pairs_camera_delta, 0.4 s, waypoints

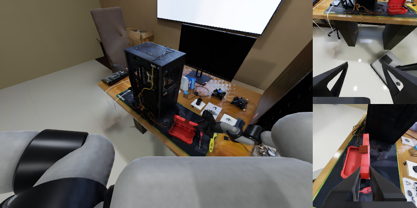R 225 123 626, -70 7 71, 46 -71 52, 21. L -336 281 488, 48 -3 88, 79 44 -42, 89. Base. Camera 634, 0 -70 -72

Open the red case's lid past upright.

R: position x=+16 y=-12 z=+19 rotation rx=-16.7 ry=-5.4 rz=+5.3 grip=-1 | L: position x=+0 y=+0 z=+0 grip=+1
